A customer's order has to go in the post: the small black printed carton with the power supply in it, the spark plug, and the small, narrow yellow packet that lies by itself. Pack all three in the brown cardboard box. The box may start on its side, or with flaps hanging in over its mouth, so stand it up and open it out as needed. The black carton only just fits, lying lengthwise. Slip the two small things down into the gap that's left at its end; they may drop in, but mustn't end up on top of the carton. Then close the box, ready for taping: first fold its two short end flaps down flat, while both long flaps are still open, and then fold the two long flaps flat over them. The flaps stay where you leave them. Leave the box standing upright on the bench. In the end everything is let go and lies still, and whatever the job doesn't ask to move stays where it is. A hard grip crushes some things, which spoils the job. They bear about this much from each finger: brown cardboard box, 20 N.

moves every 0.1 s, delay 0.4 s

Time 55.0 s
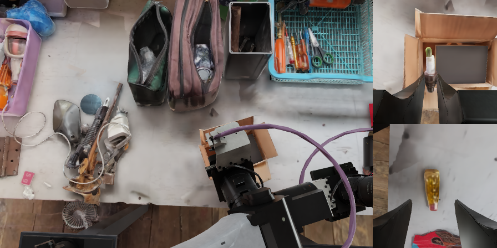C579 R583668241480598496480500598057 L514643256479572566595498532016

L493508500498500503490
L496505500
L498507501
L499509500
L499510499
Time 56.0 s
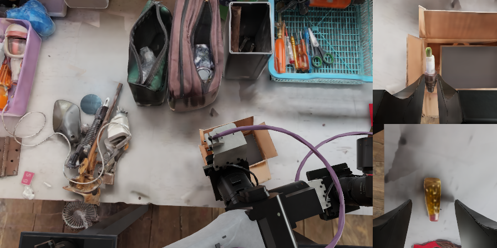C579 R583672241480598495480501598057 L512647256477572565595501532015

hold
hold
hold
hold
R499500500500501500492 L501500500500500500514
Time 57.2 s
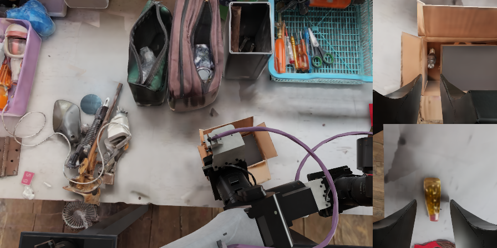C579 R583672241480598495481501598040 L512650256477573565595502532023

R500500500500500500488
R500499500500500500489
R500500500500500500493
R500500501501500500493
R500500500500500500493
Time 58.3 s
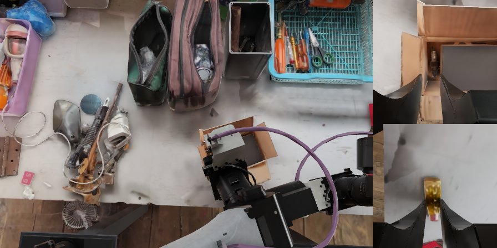C579 R583672241480598495481501598018 L512650256477573565595502532023

R476432529509514505490 L451453499497500490500
R461432524506522510490 L432470495495501493500
R453433521505527513490 L429481494494502495500
R445437519503532514490 L429491493494503496500
R440440517502534515490 L430496493494504496500
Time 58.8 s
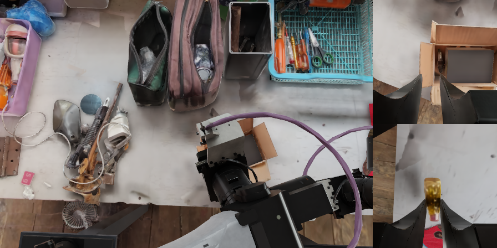C579 R582660241479598496483501599018 L506633256477574563594502533023

R437450517503540517490 L430502493494504498500
R436458516504545519490 L430505493493505499500
R435473513502548519490 L430505493493506499500
R435485510499550518490 L430503493493507499500
R436493510499552516490 L434500492493508499500
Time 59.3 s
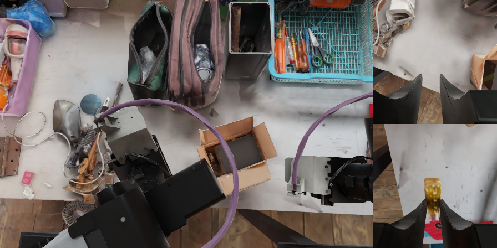C579 R562637249468594510512494599018 L474628255480580557593499536023

R438500511499553514490 L438498492493509499500
R444508513501553511490 L452498493493511499500
R449511516504553509490 L465498494495513499500
R459506519507547507490 L485499497497513498500
R466497522510540507490 L498498498499511498500
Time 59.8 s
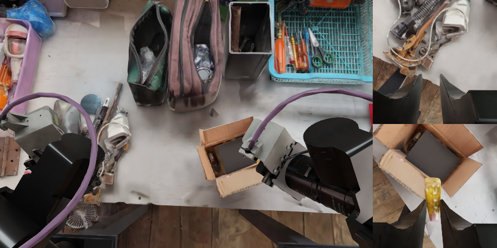C579 R532629255458583536558495581018 L441630254478585549591500541023

R479487522510528507490 L505498500500509498500
R488484518509518506490 L505497501501505498500
R494484514507510505490 L504497501502503498500
R493486510506506504490 L503497501502502498500
R492487508505503503490 L503497501502501499500
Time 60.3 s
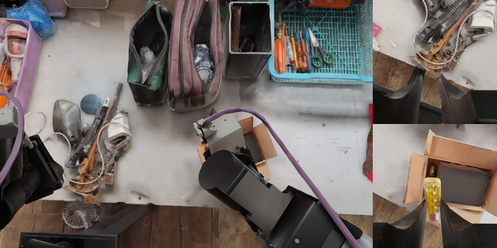C579 R513637256476581554590497544018 L428630252482588544594502535023

R492487508505502503490 L502497501
R494489507504501502490 L501498501
R497494504 L501498501
R498498501 L501498501
hold
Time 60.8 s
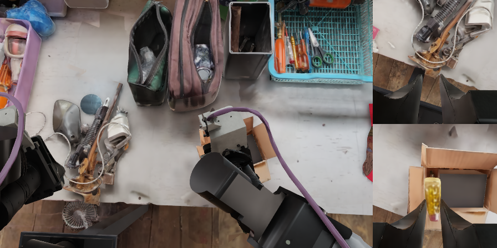C579 R512635259480577560594499533018 L429630252484588545595501532023

hold
hold
hold
R500512497
R499523494499501500490
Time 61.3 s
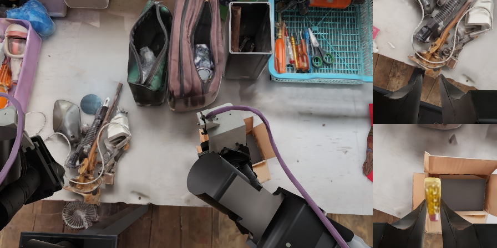C579 R511633260480575562595499532018 L429630252484588545595501532023

R504526491498501498490
R511535490496502495490
R511532493497502496490
R510532494498501496490
R511527493497500496490
R511521492497500496490
R511516493498500496490
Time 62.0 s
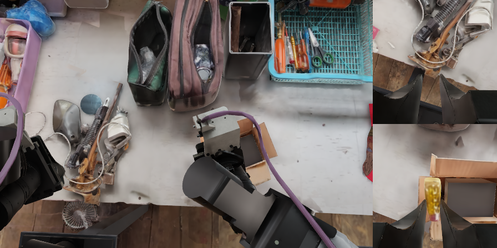C579 R508637260478574564595502531018 L429630252484588545595501532023

R510514493498500497490
R510514493498500496490
R510514493497500496490
R510513494497500496490
R508515495498500497490
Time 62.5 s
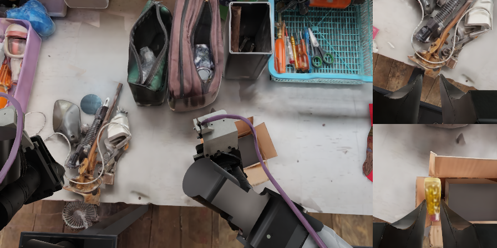C579 R508641260478574564595501531018 L429630252484588545595500532023

R506514497
R503513498
R502510499
R502510499
R502510500
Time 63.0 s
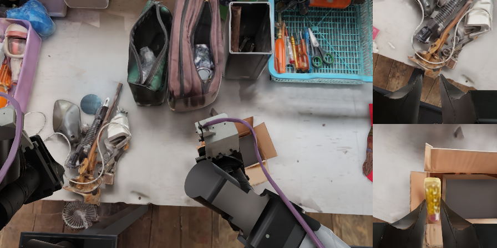C579 R510645259480575563595499531018 L429630252484588545595500532023

R501508500
R501505499
R501502499
R501501500
hold
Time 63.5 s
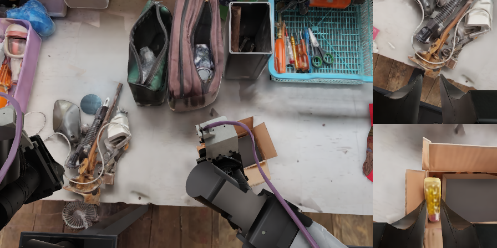C579 R510649259480575563595499531018 L429630252484588545595500532023

hold
hold
R501501500500500500514
R501500500500500500508
R501500500500500500505
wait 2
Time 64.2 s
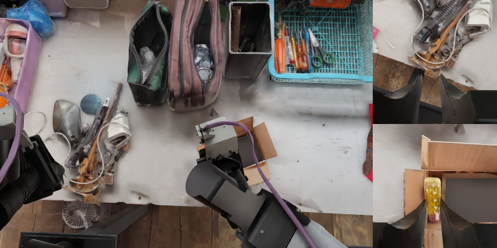C579 R511649259480576563595499531019 L429630252484588545595500532023

hold
hold
hold
hold
R500482503500500502500
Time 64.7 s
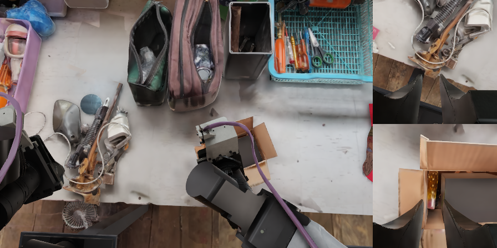C579 R511650259481575563595498531026 L429630252484588545595500532023

R502465507501500503500
R503446507502500503500
R500430512503500505500
R504448512493500501500
R509473512483499497500
R508490511480498496500
R503498507481497497500
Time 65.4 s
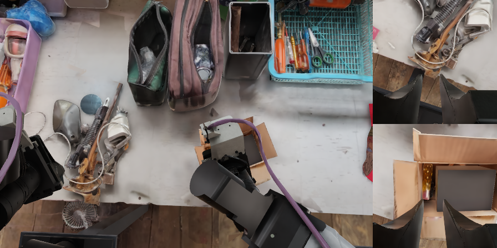C579 R514643257483578560595497531026 L429630252484588545595500532023

R497495505488496500500
R493492505495497503500
R494491504499498503500
R496492504
R497492506
